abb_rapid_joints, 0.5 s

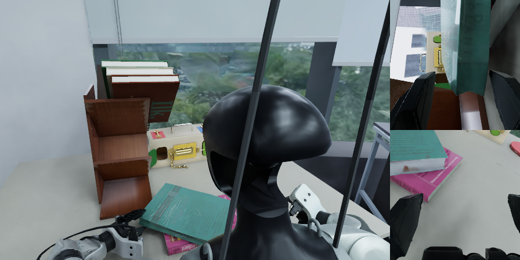R joints 23 -34 -31 -42 23 25 36, 242 -216 107, 88 36 -32, 45 -84 28, 81. L joints -47 41 -11 60 89 -67 38, 362 140 48, 61 -78 -13, -9 10 -99, 49. Camera -176 130 541, 89 -24 -38, -26 -97 0
T_ROB_R: MoveAbsJ [23.1,-33.8,-31.1,-42.0,23.4,25.3,35.9], vmax, fine, tool0;
T_ROB_R: g_MoveTo 80.8;
T_ROB_L: MoveAbsJ [-47.0,40.8,-11.1,59.6,88.6,-66.9,38.3], vmax, fine, tool0;
T_ROB_L: g_MoveTo 49.2;

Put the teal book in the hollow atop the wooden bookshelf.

T_ROB_L: MoveAbsJ [-53.8,35.3,-13.6,67.8,91.8,-63.2,38.6], vmax, fine, tool0;
T_ROB_L: g_MoveTo 50.3;
